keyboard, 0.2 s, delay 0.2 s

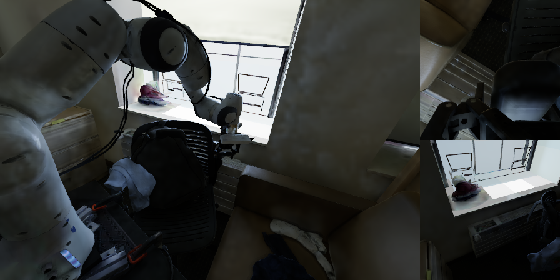R 113 525 753, -2 100 -1, -99 -2 -17, 79. Camera 498, 3 48 87, 100 -7 0

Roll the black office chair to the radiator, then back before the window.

-
